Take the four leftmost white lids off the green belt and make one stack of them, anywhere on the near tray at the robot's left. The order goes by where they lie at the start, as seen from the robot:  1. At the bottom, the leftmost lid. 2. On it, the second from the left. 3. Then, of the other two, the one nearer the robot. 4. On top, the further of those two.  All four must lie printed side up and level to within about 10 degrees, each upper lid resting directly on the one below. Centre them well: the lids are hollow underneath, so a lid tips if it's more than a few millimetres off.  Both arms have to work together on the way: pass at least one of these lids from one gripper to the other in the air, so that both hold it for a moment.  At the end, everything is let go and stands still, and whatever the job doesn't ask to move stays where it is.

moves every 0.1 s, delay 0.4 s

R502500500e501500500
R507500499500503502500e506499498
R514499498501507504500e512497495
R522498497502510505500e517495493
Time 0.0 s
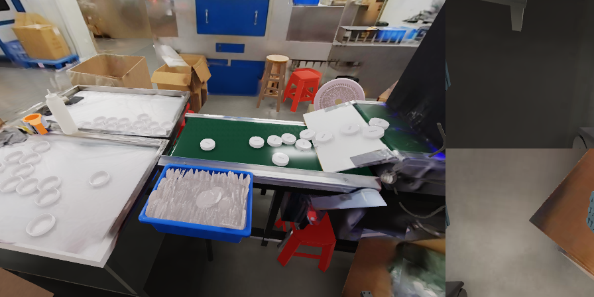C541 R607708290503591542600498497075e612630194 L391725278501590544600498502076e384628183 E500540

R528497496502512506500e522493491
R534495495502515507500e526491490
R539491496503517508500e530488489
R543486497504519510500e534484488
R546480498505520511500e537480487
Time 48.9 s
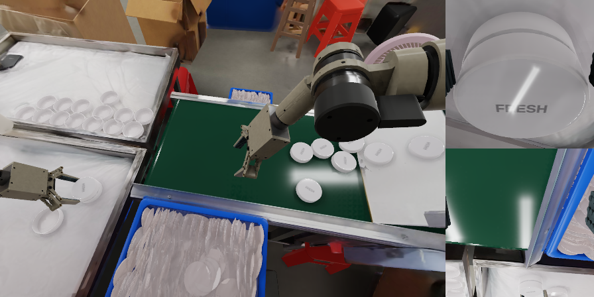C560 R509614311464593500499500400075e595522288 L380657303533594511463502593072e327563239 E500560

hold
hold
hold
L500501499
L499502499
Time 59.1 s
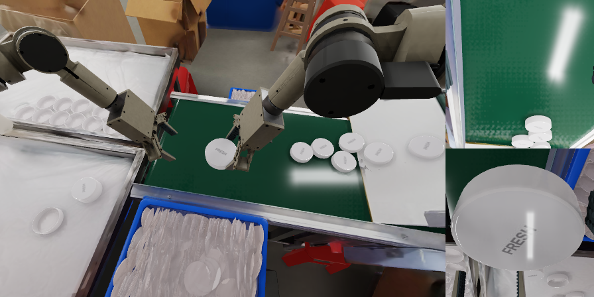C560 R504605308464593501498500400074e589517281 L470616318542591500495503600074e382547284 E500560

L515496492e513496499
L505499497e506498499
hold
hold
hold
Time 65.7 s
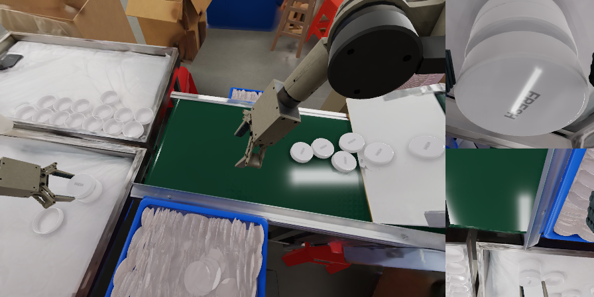C560 R509600311464593499499499400075e592510283 L381650303534593512463502593072e326560238 E500560

L500502500
L500501500500500500514
hold
hold
hold
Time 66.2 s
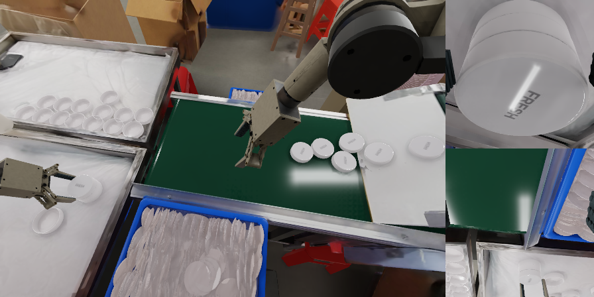C560 R509600311464593499499499400075e592510283 L380652303533594510463503593072e327561239 E500560

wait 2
L500501500
L499502499
L498502499
L498502499
L496501499
L494499498
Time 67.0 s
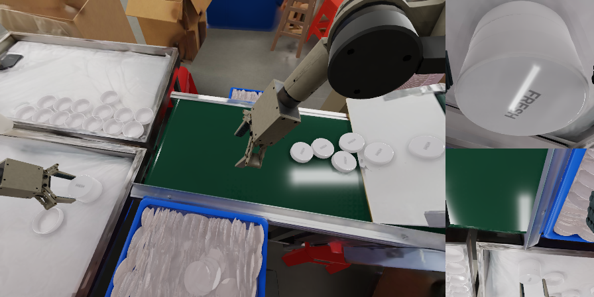C560 R509600311464593499499499400075e592510283 L380652303533594510463503593074e327561239 E500560

L488480495
L483463494
L490475498
L498494501
hold
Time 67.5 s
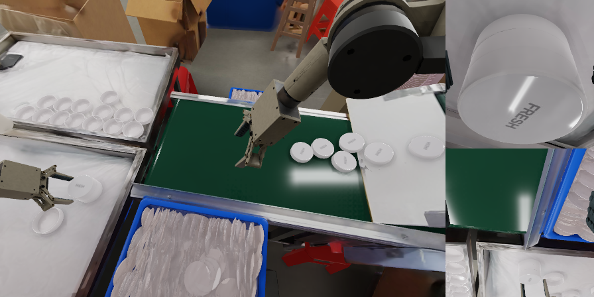C560 R509600311464593499499499400075e592510283 L378651302533594510463503593074e326561237 E500560

hold
R501501501e502499500
R504503502500502499500e503500500
R508506504500504498500e504501501
R511508506499506498500e506503502
R515511508499508497500e507505504
R518513509499510496500e508506504
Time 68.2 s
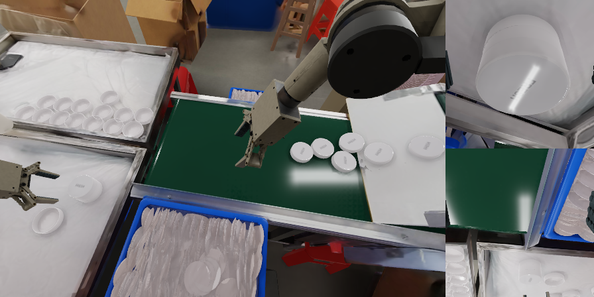C560 R509600311464593499499499400075e592510283 L375644300533594510463503593074e325558233 E500560

R521515510499511496500e509507504
R523516511499512496500e510508505
R525518512499513496500e511509505
R527519512500514495500e511510505
R529520512500516495500e512511505
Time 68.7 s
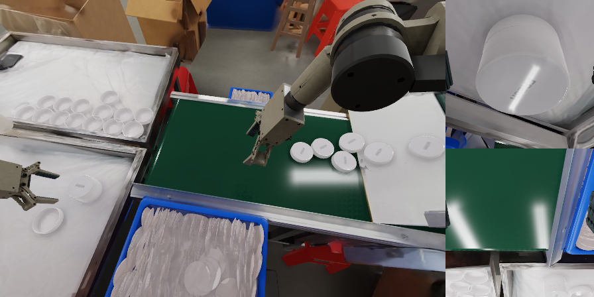C560 R517605316470595503483498401075e596513285 L374644300533594510463503593074e325558233 E500560

R530520512500517496500e513512505
R530520512500517496500e514513505
R530521511501517496500e513513505
R530521510501517497500e514513504
R530520509501517497500e515514504
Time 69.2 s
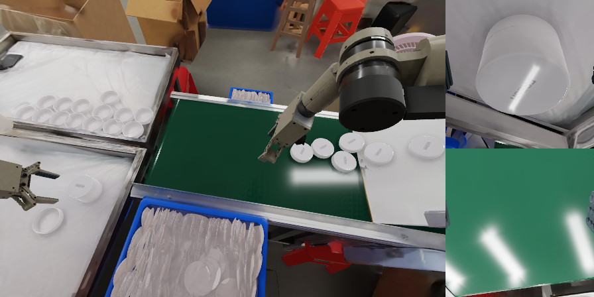C560 R532615323480597510457500410075e602518287 L375644300533594510463503593074e325558233 E500560

R529519508502518498500e515514504
R527519507503518499500e515514503
R526519506503517499500e515514502
R525518505503517500500e514514502
R523516504503517501500e514514501
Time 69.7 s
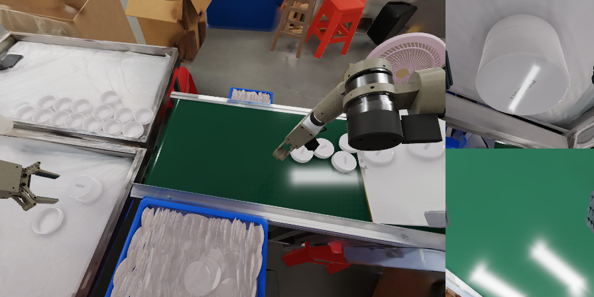C560 R548626329490598517429506430075e609525290 L375644300533594510463503593074e325558233 E500560

R521515503503516501500e514514501
R519515502503515501500e513513500
R517514500503514502500e513512499
R515513499503513503500e513511499
R514511499503512503500e512510499
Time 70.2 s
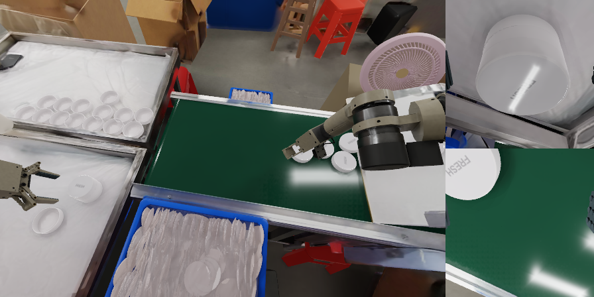C560 R561635332497597526410509458075e617532291 L375644300533594510463503593074e325558233 E500560

R512510499503511503500e511510498
R510509498503511503500e510509498
R508508498502509503500e508508498
R506507498502507503500e508507498
R505505498502507503500e507506498
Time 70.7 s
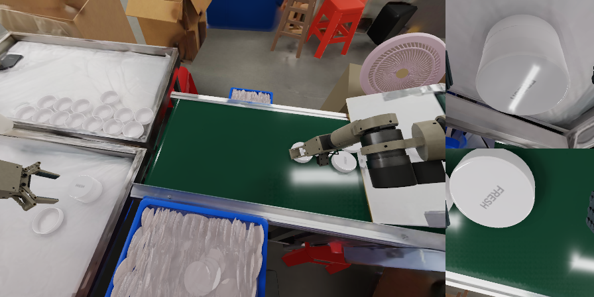C560 R569642332500595532402506483075e623539291 L375644300533594510463503593074e325558233 E500560

R504504498501506502500e505504499
R503503498501504501500e503503499
R502502499e503501499
Re502500499
hold
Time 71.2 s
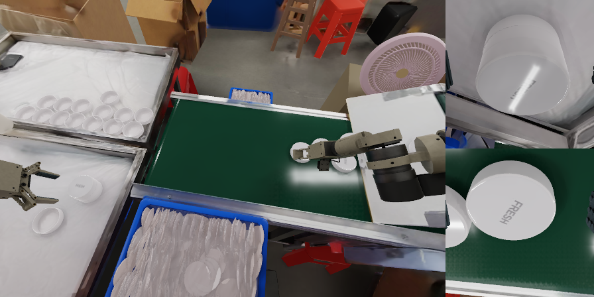C560 R572645332500593536400501499075e627543290 L375644300533594510463503593074e325558233 E500560

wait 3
R500505501
R501511502
R501514501
R501514501500499501500
R501514502
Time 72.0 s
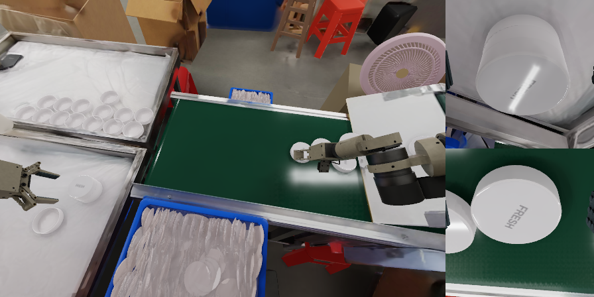C560 R573647331500593537400500501075e628544290 L375644300533594510463503593074e325558233 E500560

R502514502e496503501
R501510501e495501501
R501506503
R500507504
R500505506
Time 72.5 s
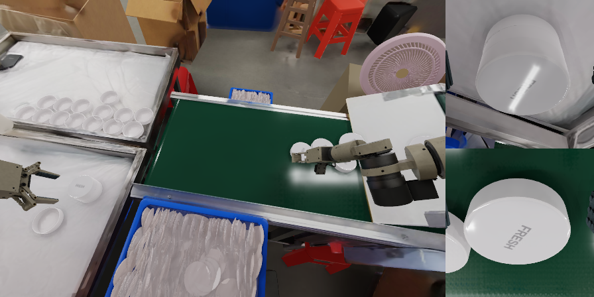C560 R573653333499593537400499500075e628548290 L375644301533594510463503593074e325558233 E500560

R500501507
R500500507
R500500506
R500500503500500500481
R500500500500500500481
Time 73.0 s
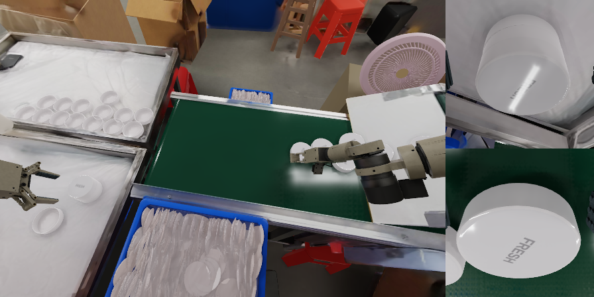C560 R574657335499593537400499500075e626550290 L375644301533594510463503593074e325558233 E500560

R500500500500499499484
R500500500500499500484
R500500500500500500484
R500497499
R499493499
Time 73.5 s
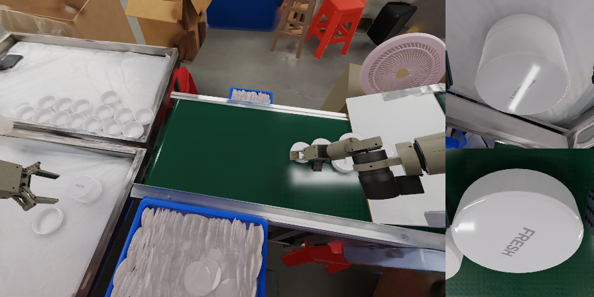C560 R574658334500593537400499500073e625551287 L374645298533594510463503593074e324560231 E500560

R500485500
R500478501
R500485501
R500496500e498493500
hold
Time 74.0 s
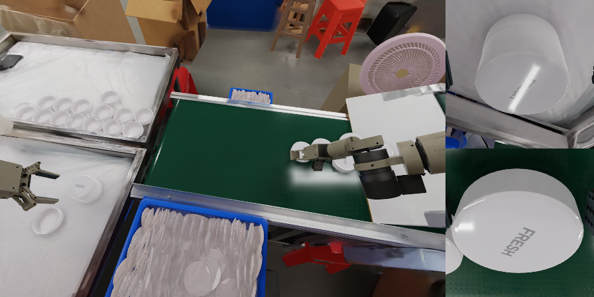C560 R573656333500593537400500500073e625550287 L374645298533594510463503593074e324560231 E500560

hold
hold
hold
R487490496499492500490
R475481492500484500490
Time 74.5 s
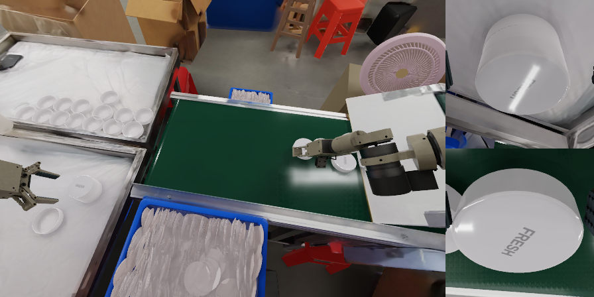C560 R574651333500593537400500500073e625544287 L374645298533594510463503593074e324560231 E500560

R471478491501481500490
R472479490500481500490
R471480490500482500490
R470480490500482500490
R470479490500482500490
R471479490500482500490
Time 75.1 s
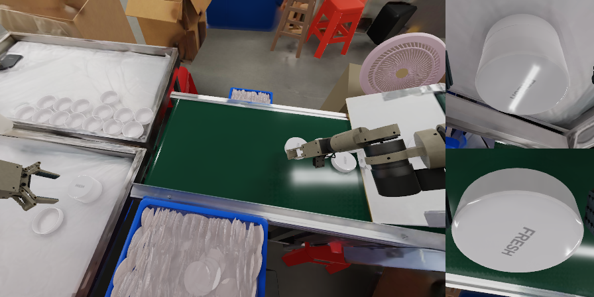C560 R564644330491593535403500477073e624539287 L374645298533594510463503593074e324560231 E500560

R470480490500481500490
R470480490500481500490
R470480490500482501490e485482498
R470480490500482501490e484481497
R471480491501482500490
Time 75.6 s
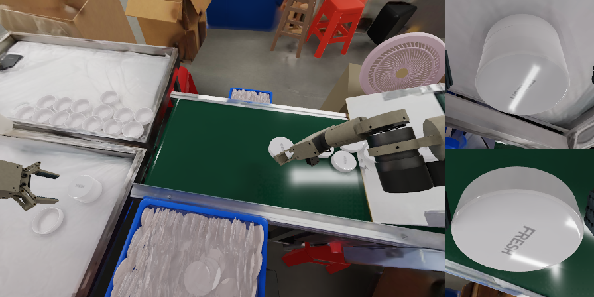C560 R548633324480593530416500445074e619532286 L374645298533594510463503593074e324560231 E500560

R470480490501482500490
R470480489500482500490
R469480489500482500490e480489497
R469481489500481500490e478488497
R471480490500481500490
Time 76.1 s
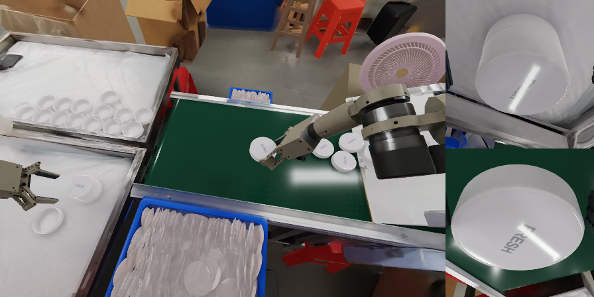C560 R532623318470593521441499419074e612525286 L374645298533594510463503593074e324560231 E500560

R470480490500482501490
R469481489500482501490e476497498
R469481488500482500490e470491494
R470480489500482500490
R482488494500490501490
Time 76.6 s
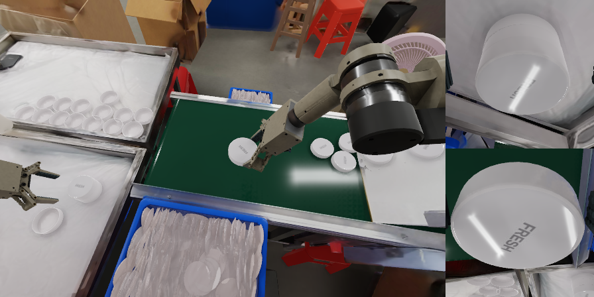C560 R518613313466593510470500405074e603522285 L374645298533594510463503593074e324560231 E500560

R495497499
hold
hold
hold
L502499502e501500503
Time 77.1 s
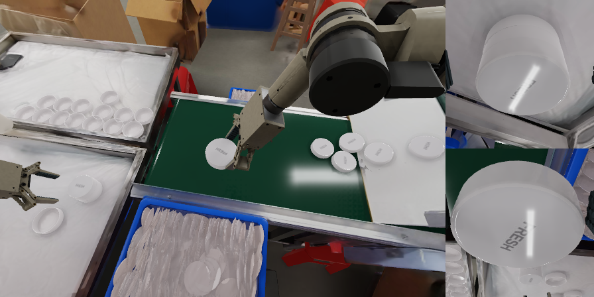C560 R504603311463593500499499400074e591519287 L375644300533594510463503593074e325558234 E500560

L510497508500501499500e503500510
L520494516500503498500e507500521
L530491523500504498500e512500530
L541488527501504498500e517499537
L550485530501505498500e522497542
L558482530501506498500e529495547
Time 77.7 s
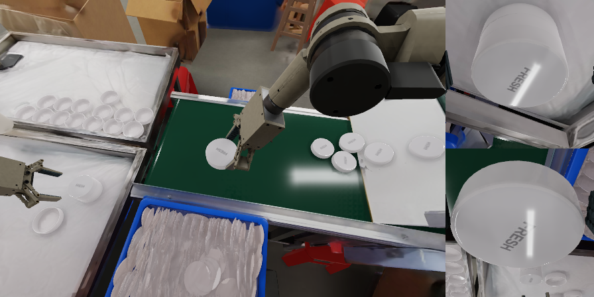C560 R504603311463593500499499400074e591519287 L378643303534593510464503593074e326558237 E500560

L567479529501507497500e536493549
L573476525500508498500e543490549
L577474520500508499500e549488546
L582473514501508499500e553486541
L582473506501508499500e556484535
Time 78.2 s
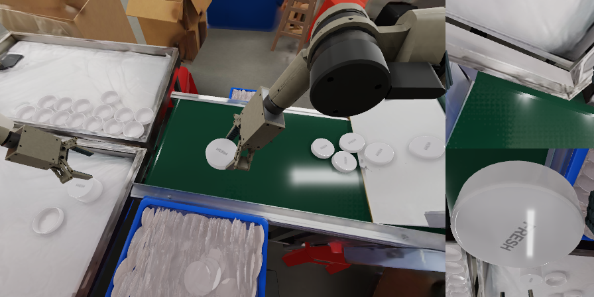C560 R504603311463593500499499400074e591519287 L400636317538592508472503596074e335557256 E500560

L581474498501508500500e558483529
L578476491500508500500e559483523
L574478485500508500500e558484516
L567481482501507501500e554485510
L558484479501506501500e549487505
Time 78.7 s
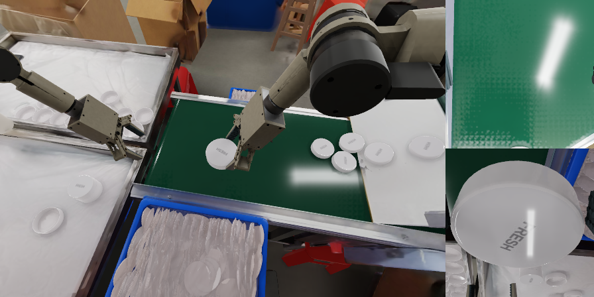C560 R504603311463593500499499400074e591519286 L442622326542591503486504599074e362551280 E500560

L549488478500505501500e542489501
L539491481500504501500e535491499
L528494485501503501500e526494498
L516496491e515497499
L506498497e506499499
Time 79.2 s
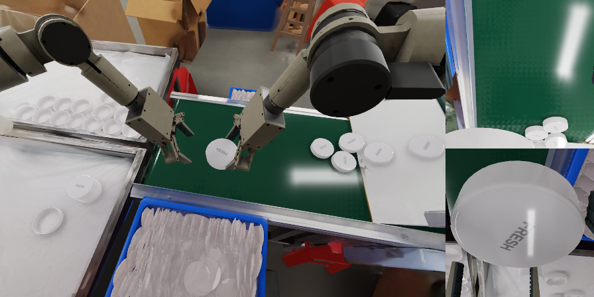C560 R504605308463593500499499400074e590520283 L482612314541591497500503600074e392543285 E500560

hold
hold
hold
hold
L503497499500500501500
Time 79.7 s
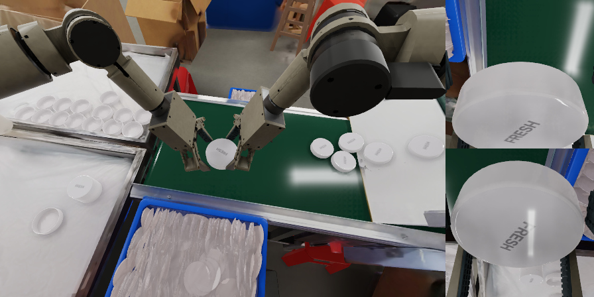C560 R504605308463593500499499400074e590520283 L492610309540592496504502600074e402541284 E500560

L507494499500500502500
L507494500
L505496500
L503497500
L502498500
L501499500500500500481
L501500500500500500481
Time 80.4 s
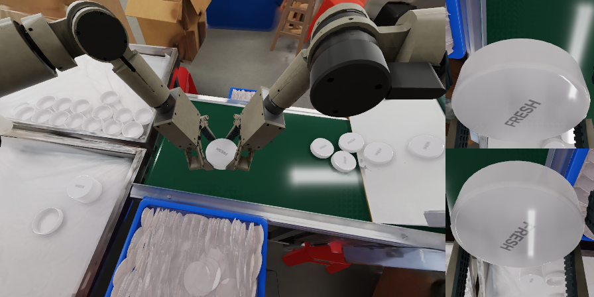C560 R504605308463593500499499400074e590520283 L494608309538592496503503600074e406540284 E500560

L500500500500500500484
L500500500500500500484
L500500500500500500484
hold
hold
